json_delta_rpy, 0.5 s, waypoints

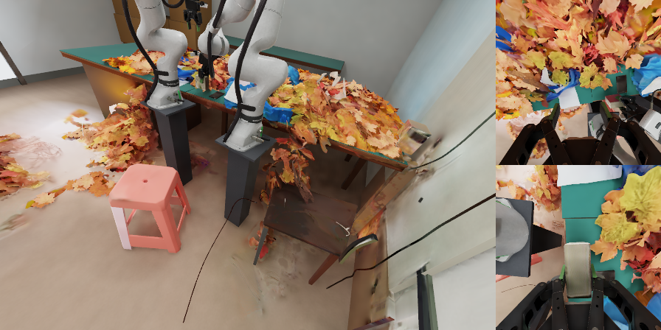R 233 240 388, -3 27 -96, 99 14 1, 42. L 379 457 642, 9 0 -100, -1 -100 0, 77. Camera -762 -730 832, 67 35 -65, 55 -83 12

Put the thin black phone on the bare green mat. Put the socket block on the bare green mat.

{"right": {"position": {"x": 2.6, "y": 12.6, "z": -44.6}, "rotation": {"roll": 0.6, "pitch": 0.7, "yaw": -1.4}, "grip": 0.02}, "left": {"position": {"x": 0.4, "y": 2.0, "z": -0.3}, "rotation": {"roll": -0.3, "pitch": 0.5, "yaw": 0.7}}}
